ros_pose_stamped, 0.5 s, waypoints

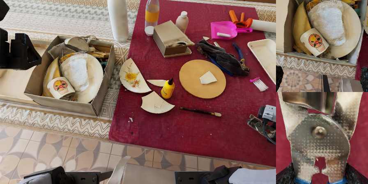R 155 -479 42, -1 1 -100, 81 -59 -2, 56. L 272 270 306, 45 -2 -89, -2 -100 1, 94. Camera 59 -4 561, 45 0 -89, 0 -100 0
right_pose: {position: {x: 0.1553, y: -0.4787, z: 0.0416}, orientation: {x: -0.891, y: -0.453, z: 0.002, w: 0.009}}
right_gripper: {position: 0.0560}
left_pose: {position: {x: 0.2722, y: 0.2699, z: 0.3064}, orientation: {x: 0.973, y: -0.008, z: 0.230, w: 0.008}}
left_gripper: {position: 0.0940}

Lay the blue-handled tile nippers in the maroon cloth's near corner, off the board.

right_pose: {position: {x: 0.1555, y: -0.4832, z: 0.0230}, orientation: {x: -0.881, y: -0.474, z: 0.002, w: 0.003}}
right_gripper: {position: 0.0154}
left_pose: {position: {x: 0.2721, y: 0.2698, z: 0.3064}, orientation: {x: 0.973, y: -0.009, z: 0.230, w: 0.008}}
